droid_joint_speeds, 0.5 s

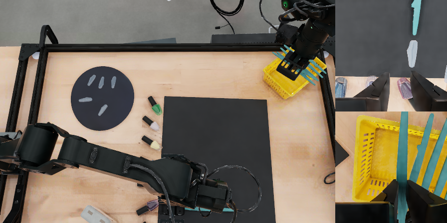R joints -59 98 71 -64 0 -21, 256 -313 98, -3 -2 -100, 78 -63 -1, 6. L joints -11 132 111 -70 0 -10, -95 28 58, -1 3 -100, -100 2 1, 18. Camera -192 23 887, 37 2 -93, 1 -100 -2

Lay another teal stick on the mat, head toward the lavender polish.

[0.02, -0.01, 0.01, -0.03, 0.02, -1.54, 0.98, 0.01, -0.01, -0.01, 0.00, 0.00, 0.01, 0.77]
